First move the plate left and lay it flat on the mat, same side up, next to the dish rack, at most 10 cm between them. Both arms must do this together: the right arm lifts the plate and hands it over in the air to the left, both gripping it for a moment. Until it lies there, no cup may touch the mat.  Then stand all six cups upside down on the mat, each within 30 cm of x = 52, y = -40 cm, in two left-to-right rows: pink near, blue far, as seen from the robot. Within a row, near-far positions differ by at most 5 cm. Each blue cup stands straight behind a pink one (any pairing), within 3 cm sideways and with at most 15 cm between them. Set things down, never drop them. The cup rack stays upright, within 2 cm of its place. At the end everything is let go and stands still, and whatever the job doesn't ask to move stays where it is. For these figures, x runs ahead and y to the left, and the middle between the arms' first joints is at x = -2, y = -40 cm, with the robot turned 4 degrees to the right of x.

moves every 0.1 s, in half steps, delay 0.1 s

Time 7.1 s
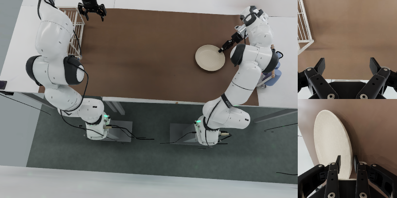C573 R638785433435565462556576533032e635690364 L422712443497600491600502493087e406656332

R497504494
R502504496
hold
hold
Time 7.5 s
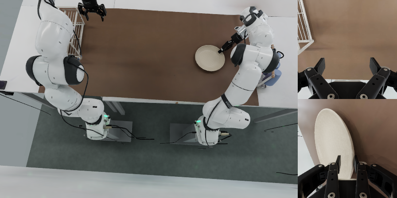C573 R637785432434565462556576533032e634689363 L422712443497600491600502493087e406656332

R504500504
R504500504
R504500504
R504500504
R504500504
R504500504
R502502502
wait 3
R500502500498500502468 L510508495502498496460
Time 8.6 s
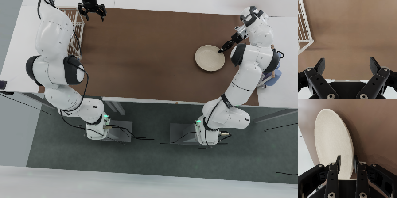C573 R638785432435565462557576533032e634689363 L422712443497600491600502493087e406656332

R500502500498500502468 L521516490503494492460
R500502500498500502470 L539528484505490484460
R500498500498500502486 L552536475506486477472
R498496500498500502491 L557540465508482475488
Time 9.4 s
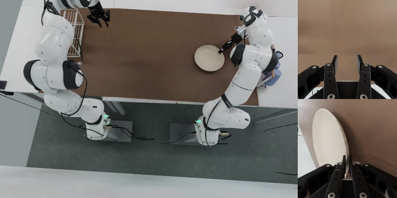C573 R638784432434565461556576533009e634690363 L434721441515599495599485501041e406655326

R456432498500506498491 L537524462508484483500
R436434498500510498491 L539522466507484483500
R417436494498514498491 L543522468506484481500
R430452486498512498491 L534516473505488486500
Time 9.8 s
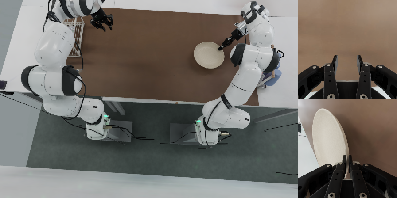C573 R633776434434565462555576534009e632686361 L439725437523597499597477506041e406654319

R422468485498514498491 L533516471507488485500
R415480488500518498491 L536516473507486483500
R401488489500522498491 L541520470506484481500
R419492487500518498491 L531514471505488486500
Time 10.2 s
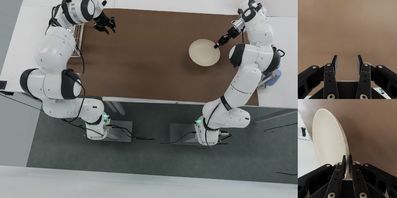C573 R622770434432564464556577531009e628680358 L444728436530595502595470510041e405654316

R414490484500518498491 L533516471505488486500
R410488486500520498491 L535514471507486485500
R400488487500522496491 L541518470508484483500
R420490485500518496491 L533514471507488485500
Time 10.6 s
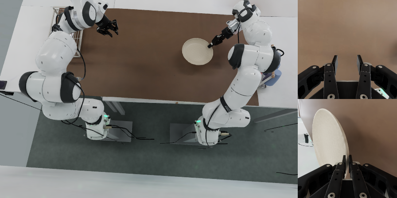C573 R611769434430563468557577527009e623676355 L448732434536593505592463513041e405654313

R418490483500518496491 L533514469505488486500
R414488484500520496491 L533514471507486483500
R404488487500522496491 L538516472506486481500
R422490485500518496491 L530512473507488485500
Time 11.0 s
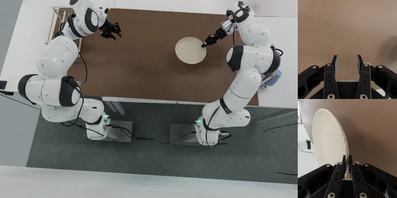C573 R599768435428563472559577523009e620671351 L453735432543590509589457517041e405654309

R420490483500518496491 L529514471507490485500
R416488484502518496491 L533514471507490485500
R406488484502522496491 L537516470508488483500
R426490483500518496491 L530512473507492485500
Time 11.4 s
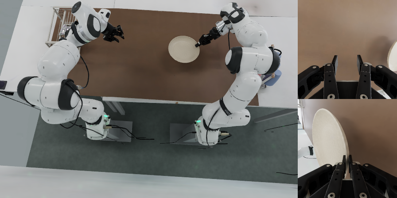C573 R587767435426563476560577520009e616668347 L458738430548587512584451521041e405654307

R422490481500518496491 L528512473509492485500
R420490483500520496491 L530512473508492483500
R410490484500522496491 L534516473510490483500
R428492482500518496491 L526512474509494487500
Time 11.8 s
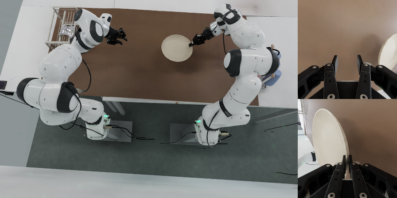C573 R575765435425563481561577516009e612665344 L463742428553583516579444524041e404654305

R426492481500518496491 L526512474509494487500
R422490483500518496491 L530510473509492485500
R412488484502520496491 L534514473508490483500
R432492482501518494491 L526510474509492487500
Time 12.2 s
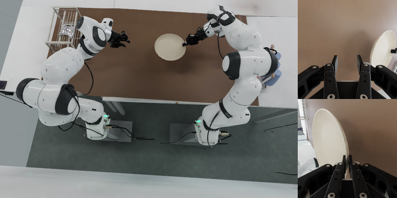C573 R563764435424563485562578512009e609664341 L467745426558579520574438526041e403655304

R430490480499518494491 L526512474509492487500
R426490483500520496491 L526510474509492485500
R422488485500520496491 L530512473508492483500
R436492484500518496491 L522510476509494487500
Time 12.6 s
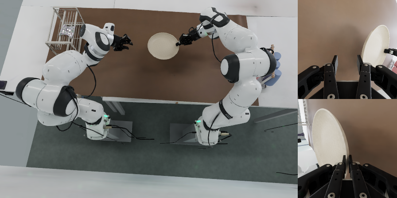C573 R551763435423563489563577508009e606662338 L472748424563574524569433528041e403655303

R444492481499516494491 L520508478507494489500
R454494482502516496491 L516506480507494489500
R460494484502516496491 L516504482507494491500
R466494483502514496491 L513504485505494491500
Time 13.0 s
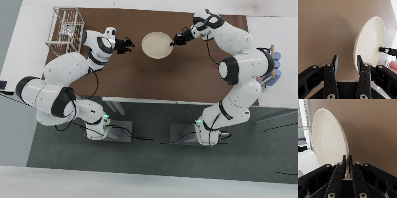C573 R541762435423563493563577505009e604661337 L475751421566570528564429528041e402655303

R472494482500514496491 L511502487505496493500
R478494484500512496491 L509502489505496493500
R483494486502512496491 L507502489506498495500
R485494485502510496491 L507502489506498495500
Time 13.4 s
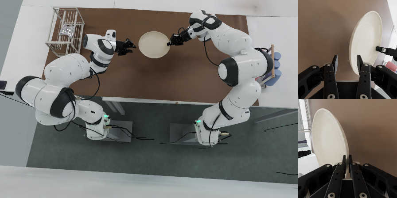C573 R536762435423563495563577503009e603661336 L477752420568567530561426529041e402655303

R485494485501510494491 L509502491504498496500
R482494484501510494491 L509502491504496496500
R487494485502510496491 L507502493
R493496485502510496491 L503502494
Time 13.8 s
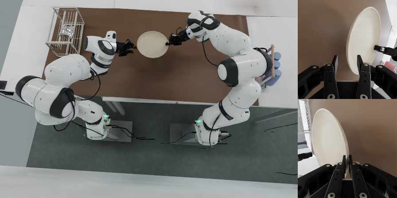C573 R533762435423564496564577503009e602661336 L478752420569566531559425529041e402655303

R501496484500510496491 L501502494
R505498484500508496491 L502500496
R505496484502508496491 L502500496
R505496484502508496491 L502500496
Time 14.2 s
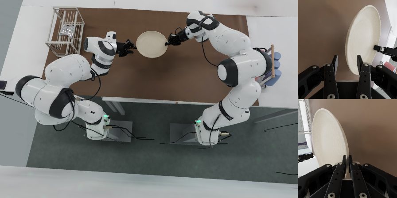C573 R532762435423564497564577502009e602661335 L478752419569565532559424529041e402655303

R503496484502506496491 L502500496
R503496486
R503496492
L498496500
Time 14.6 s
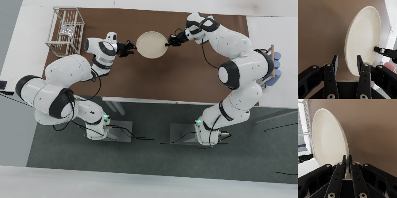C573 R532761433424565499565576501009e602660332 L479753419568565533559424529041e401655303

R502502504 L498496500
R501504506 L498496500
R501504506 L498496500
R501504506 L498496500
R499504506 L498496498
R499504506 L500496498
R497504506 L500496498
R497504506
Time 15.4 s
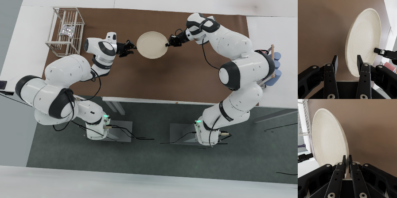C573 R533761433424565500565576500009e602659331 L478752419568565533558424529041e401655303

R497502506
R497500506
R497498506
R498498504
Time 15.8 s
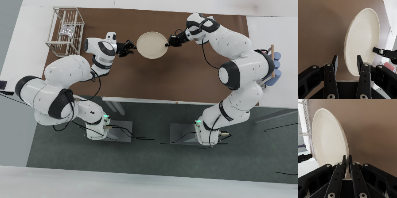C573 R533761433424565500565576500008e602659332 L478752419569565533558424528041e401655303

hold
hold
hold
hold
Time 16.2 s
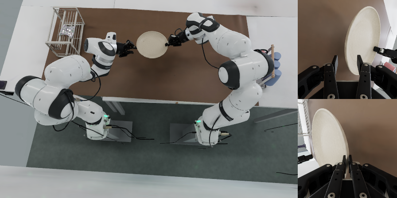C573 R533761434424565500565576500008e602660332 L478752419569565533558424528041e401655303

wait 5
L513514507
L521526514
L522528516
L526534524
L527536530
L529534535
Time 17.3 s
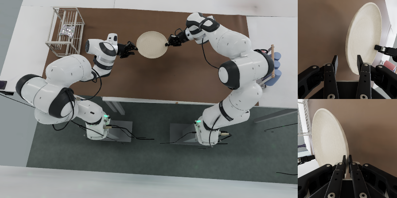C573 R533761434424565499565576501008e602660332 L480754418570564532558424528041e402654305

L528530538
L527528536
L525528534
L525526532
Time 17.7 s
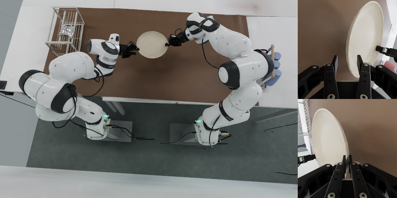C573 R533761434424565499565576501008e602660332 L483757419570564531558423528041e404654309

L525526532
L523526530
L519522528
L515520527
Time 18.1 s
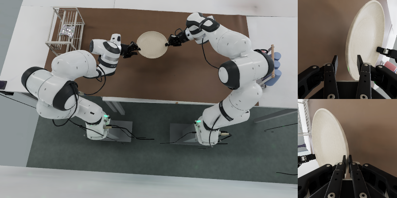C573 R533761434424565499565576501008e602660332 L485759420570564531558423528041e405654312

L512516525
L512514523
L512514523
L510514523
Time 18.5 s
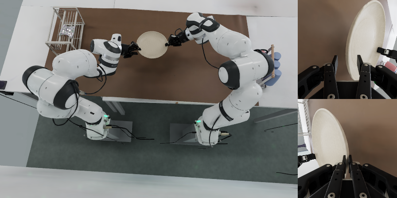C573 R533761434424565499565576501008e602660332 L485759421570564531558423528041e406654313

L510514519
L507512515
L503506510
L500500504
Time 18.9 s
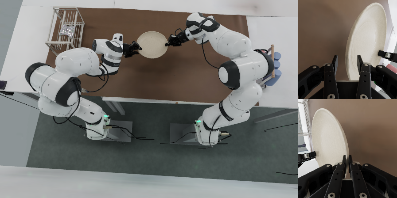C573 R533761434424565499565576501008e602660332 L487761423569565532559424528041e407654316

L498496500
L496494496
L496494496
L496494496
L496494496
L496494496
L496494496
L496496496
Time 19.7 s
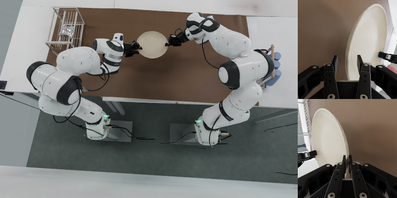C573 R533761434424565499565576501008e602660332 L487761424568565533559424529041e408654317

L495496494
L497500494
L497502492
L497504494
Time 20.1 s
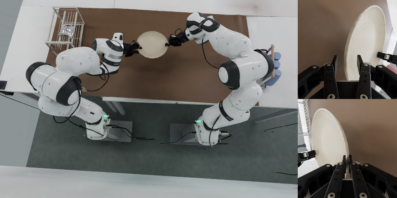C573 R533761434424565499565576501008e602660332 L487760424569565533558424528041e408654317

L499502494
hold
hold
hold
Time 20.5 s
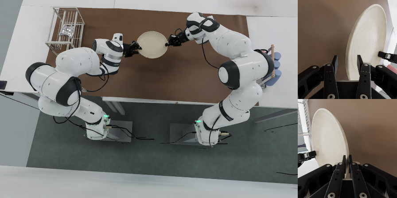C573 R533761434424565499565576501008e602660332 L486761424568565533559424528041e408654316

hold
L500500500500502500460
L500500500500502500460
L500500500500502500460
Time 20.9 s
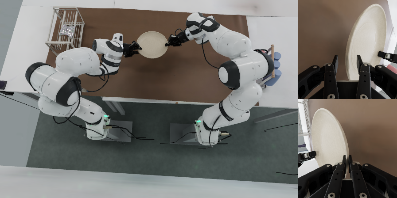C573 R533761434424565499565576501008e602660332 L486761424568565533559424528032e407654316

L502500500500502500476
L502500500500502500492
L502500500500502500492
L502500500500502500492
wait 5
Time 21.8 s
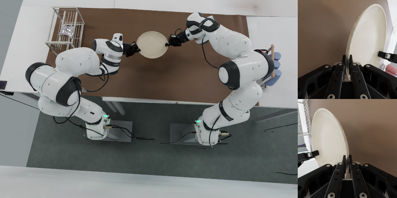C573 R533761433424565499565576501008e602659332 L486761424569565533559424528008e407654316

hold
hold
hold
R500500500500500500540
R500500500500500500540
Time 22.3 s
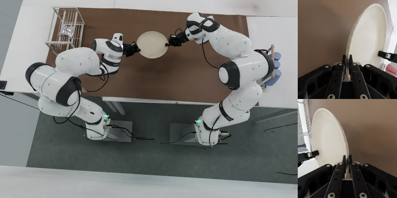C573 R533761433424565499565576501008e602659332 L486761424569565532559424528008e407654316

R500500500500500500540
R500502500498500500540
R500504500498500500537 L496500504
R500504500498502500524 L496500504
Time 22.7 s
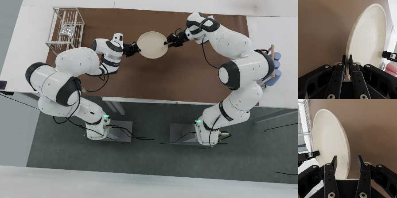C573 R533761433424565499565576501054e602659332 L487761423569565532559424527008e407654316

R500504502498502500511 L496500504
R500504502 L496500504
R500504502 L496500504
R500504502 L498500504
R500504502
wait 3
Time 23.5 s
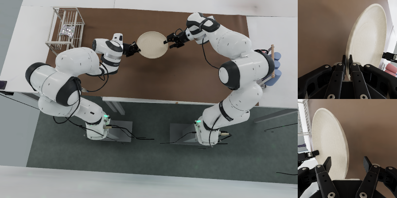C573 R533761433424565499565576500071e602659332 L487761423569565532559424527008e407654316

hold
hold
R520482502
R544462502
R546458502
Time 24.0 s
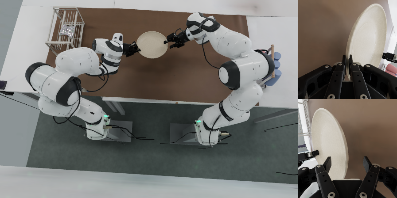C573 R534761433424565499565576499071e602659331 L486761424569565532559424528008e407654316

R564448492504498498500
R575448481507494493500
R584450472509492491500
R566462470507494491500
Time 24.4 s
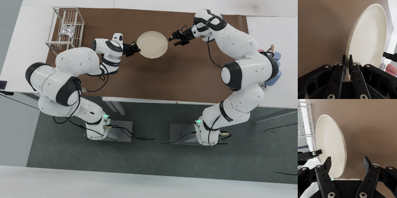C573 R542755435423564501564577499071e604658329 L486761424569565532559424528008e407654316

R571472459509492491500 L490502501498496500492
R576480453511490489500 L478504502
R587484446515488487500 L468506503500494500492
R572486453513490489500 L470506501
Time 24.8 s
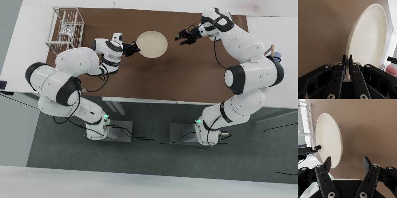C573 R553751432425566502566575502071e606656323 L485761424568565533559424529008e407654316

R574484451513490489500 L458508498500492500492
R578482449515490489500 L445508497500492500492
R587482446517488486500 L435508496500490500492
R572484453513490489500 L445502493502492498492
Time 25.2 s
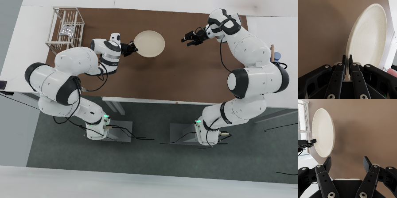C573 R563749428427569504569572507071e608654317 L481763426566566535558425532008e407654316

R574482451513490489500 L443500489504492498492
R578482451515490489500 L439496488504492498492
R588482448515488487500 L431496488504490498492
R570484453513490489500 L443494489506492497492
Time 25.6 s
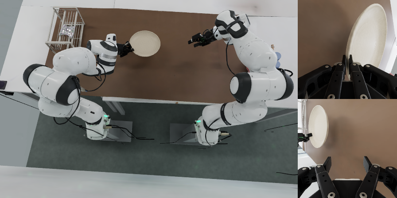C573 R574747424430571506571569513071e609653310 L473764427564567537557426536008e406654315

R572482453513490489500 L443494487506492497492
R576484451515490489500 L441496487506492497492
R585482446515490487500 L433498490506490497492
R570484453513490489500 L445496489508494497492
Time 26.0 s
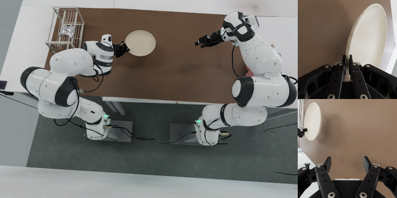C573 R585745420433573509573566518071e610653304 L466765428562567540555426539008e404654313

R572482451513490489500 L445496489508494497492
R576482451515490489500 L443496489508492495492
R586482448515488489500 L437496490508490495492
R568486456513490489500 L449494489508492495492
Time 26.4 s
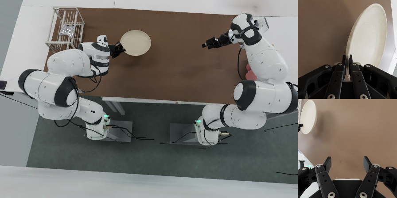C573 R596743416435575511575562523071e610652299 L458767428559568543554426542008e403654312

R570484453513490489500 L449494489508492495492
R572486451513490489500 L447492489508492495492
R584484448515490487500 L439494490508492495492
R566486456513490489500 L451492488508494495492
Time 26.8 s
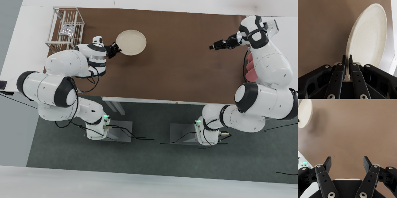C573 R607741412437577514577558528071e611653295 L450768429557568546551427544008e402654311

R568486454513490489500 L451494486508494495492
R572486451513490489500 L449494487508494495492
R584486448513490487500 L443494487508492495492
R566488456511492489500 L455492488508494495492
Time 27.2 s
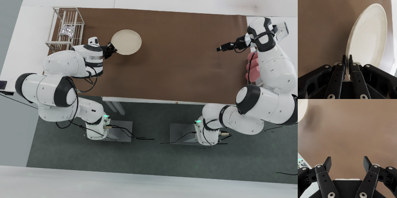C573 R618740408440578517578553532071e611653291 L442769430554568549549427547008e402654310

R568486454511490489500 L455492488508494495492
R572488453513490489500 L453492488508494495492
R584486450513490487500 L443494489508492495492
R566488458511490489500 L455492488508496495492
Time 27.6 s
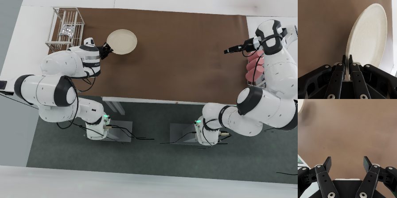C573 R629739403442579520579549536071e611653289 L434770431551568552547427550008e401654310

R568486458511490489500 L455494486508496495492
R572486457511490489500 L453494486508496495492
R586484454513490487500 L447494487508494495492
R569486462509490489500 L459492486508496495492
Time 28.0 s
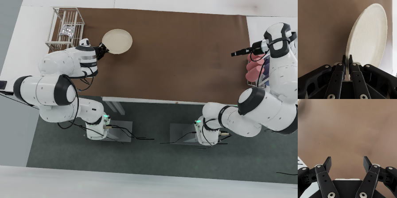C573 R639738398444580523580544540071e612654287 L426771431548568555544427552008e401654309

R571486461509490489500 L459492488508496495492
R575486461511490487500 L455494488508496495492
R586488456511488487500 L447496489510496497492
R569490462509490489500 L459494488508498497492
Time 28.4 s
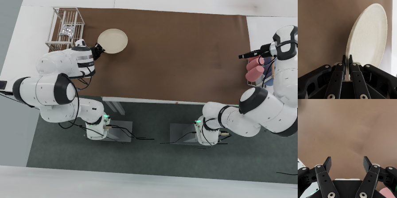C573 R650737394447580527581539543071e612654286 L419772432546568557541427554008e400654309

R573492461507490489500 L459496488508496497492
R579494463507490489500 L457498488508496497492
R591496460509488487500 L449500491508496497492
R575500467505490489500 L459500490508498497492
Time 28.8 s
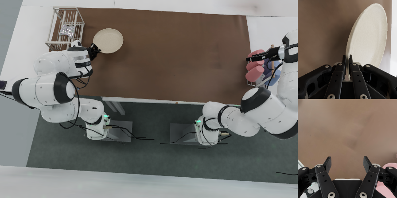C573 R660735390449580531582534547071e613654285 L411772432543568560539426556008e399654309

R579502467505490489500 L459504492506496497492
R583504466505490489500 L457510492506496497492
R595504461505488488500 L451514494506496497492
R577504467503490490500 L461514494506498497492
